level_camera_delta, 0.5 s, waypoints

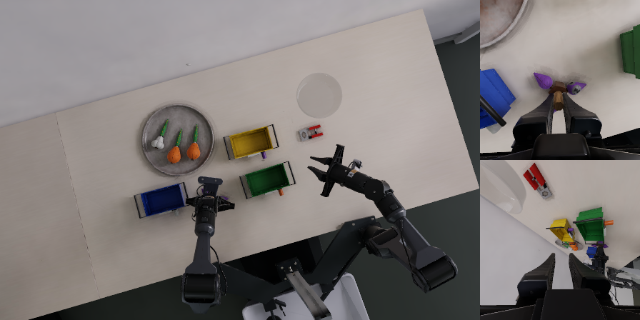R 238 1277 37, -68 65 36, -25 25 -93, 25. L -97 1435 -94, 0 100 0, 99 0 -11, 15. Camera 1481, 0 100 4, 100 0 0

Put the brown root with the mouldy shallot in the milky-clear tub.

R500500500500500500501 L507467502504465493485
